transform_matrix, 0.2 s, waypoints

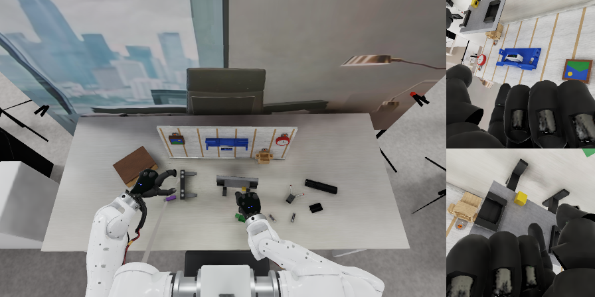R 326 -71 135, 22 33 -92, -97 13 -18, 24, tips -18 -130 193, -9 -162 192, -19 -118 105, -9 -115 98, 5 -116 88. L 368 192 279, 3 -86 -52, 99 -5 14, 41, tips -27 129 203, -19 174 196, -13 122 113, 1 121 103, 13 122 90. Camera 22 -5 1233, 45 1 -89, -2 -100 -2
right matrix: -0.059 -0.975 0.216 0.326 -0.935 0.129 0.330 -0.071 -0.350 -0.183 -0.919 0.135; gripper: 0.024; thumb: -0.018 -0.130 0.193; index: -0.009 -0.162 0.192; middle: -0.019 -0.118 0.105; ring: -0.009 -0.115 0.098; little: 0.005 -0.116 0.088
left matrix: 0.145 0.989 0.033 0.368 0.515 -0.047 -0.856 0.192 -0.845 0.141 -0.516 0.279; gripper: 0.041; thumb: -0.027 0.129 0.203; index: -0.019 0.174 0.196; middle: -0.013 0.122 0.113; ring: 0.001 0.121 0.103; little: 0.013 0.122 0.090

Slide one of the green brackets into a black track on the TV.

right matrix: -0.136 -0.973 0.187 0.310 -0.906 0.199 0.375 -0.074 -0.402 -0.118 -0.908 0.104; thumb: -0.019 -0.129 0.193
left matrix: 0.145 0.989 0.033 0.368 0.515 -0.047 -0.856 0.193 -0.845 0.141 -0.516 0.279; gripper: 0.043
